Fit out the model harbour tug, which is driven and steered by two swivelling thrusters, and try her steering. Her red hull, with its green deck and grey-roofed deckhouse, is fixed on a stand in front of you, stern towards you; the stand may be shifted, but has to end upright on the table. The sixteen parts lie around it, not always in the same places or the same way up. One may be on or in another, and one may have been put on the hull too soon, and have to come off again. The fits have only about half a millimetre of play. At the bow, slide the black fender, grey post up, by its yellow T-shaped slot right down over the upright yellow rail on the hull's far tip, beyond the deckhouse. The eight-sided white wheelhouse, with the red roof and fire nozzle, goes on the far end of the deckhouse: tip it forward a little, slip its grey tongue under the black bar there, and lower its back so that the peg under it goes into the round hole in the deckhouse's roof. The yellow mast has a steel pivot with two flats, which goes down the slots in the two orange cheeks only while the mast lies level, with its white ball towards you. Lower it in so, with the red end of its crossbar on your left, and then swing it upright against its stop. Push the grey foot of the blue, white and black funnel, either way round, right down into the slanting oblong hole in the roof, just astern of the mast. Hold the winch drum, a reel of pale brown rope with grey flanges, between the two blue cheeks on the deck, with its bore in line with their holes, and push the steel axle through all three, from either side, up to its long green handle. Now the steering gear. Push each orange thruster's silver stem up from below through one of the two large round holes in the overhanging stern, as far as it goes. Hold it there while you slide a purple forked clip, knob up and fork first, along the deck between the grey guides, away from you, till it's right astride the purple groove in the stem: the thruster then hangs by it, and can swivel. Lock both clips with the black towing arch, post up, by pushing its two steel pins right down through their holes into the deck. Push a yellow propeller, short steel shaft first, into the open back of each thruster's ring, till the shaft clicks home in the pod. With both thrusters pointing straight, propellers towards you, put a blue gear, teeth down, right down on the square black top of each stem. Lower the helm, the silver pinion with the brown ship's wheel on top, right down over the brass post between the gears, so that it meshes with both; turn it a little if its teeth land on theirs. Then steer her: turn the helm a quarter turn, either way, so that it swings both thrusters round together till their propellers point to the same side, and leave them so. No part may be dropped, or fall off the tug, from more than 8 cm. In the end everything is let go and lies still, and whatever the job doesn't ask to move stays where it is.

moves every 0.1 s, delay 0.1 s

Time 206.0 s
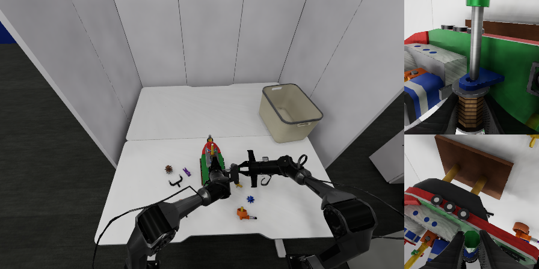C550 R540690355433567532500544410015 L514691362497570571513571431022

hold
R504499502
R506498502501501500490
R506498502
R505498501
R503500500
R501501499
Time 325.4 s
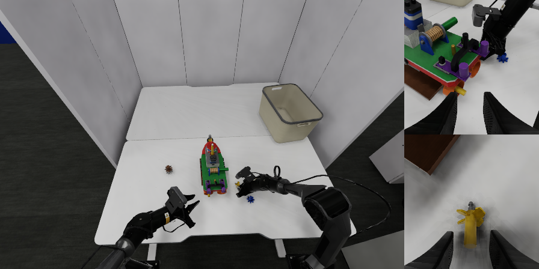C550 R550726352463585537582511557036 L492681324571540558564497423026

R500500500501501500464
R500500500501501500464
R500500500500500500479
R500499500500500500490
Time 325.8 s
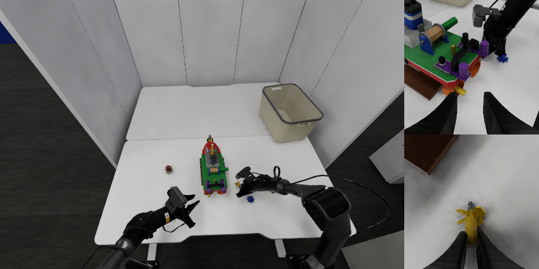C550 R550726352463585538582510556011 L492681324571540558564497423026

R500499500500500500490
R500499500500500500490
hold
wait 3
R499493500
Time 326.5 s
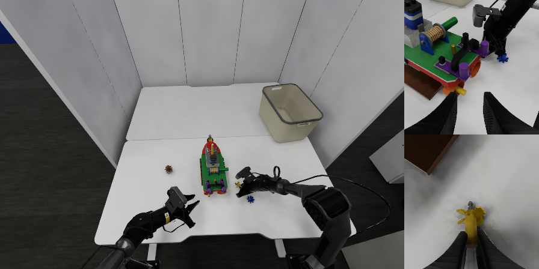C550 R551726352464585538582510556011 L492681324571540558564497423026

R499487500
R495477495501501501490
R490469491502502502490
R479474473504507507490
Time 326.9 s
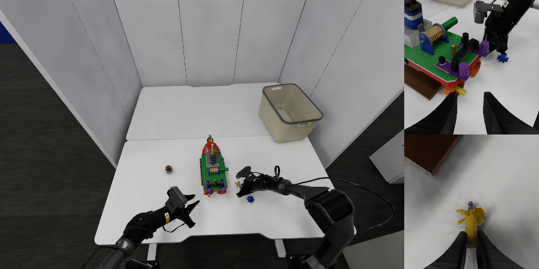C550 R550722351464585538582510556011 L492682324571540558564497423026

R471484455505511510490
R476495436506516513490
R485498429508520516490
R496494442512523518490
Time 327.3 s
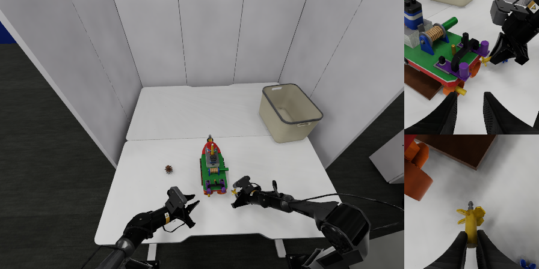C550 R542718333460579546586515549011 L492682324571540558564497423026

R502489458514524519490
R483482489518526518490
R463477511521528517490
R457482518521529512490
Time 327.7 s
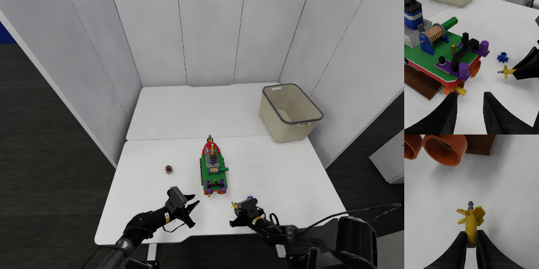C550 R540717318459566563591525533010 L492682324571540558564497423026

R460488515520529508490
R477494517514521504490
R491497521509514501490
R500499522505507499490
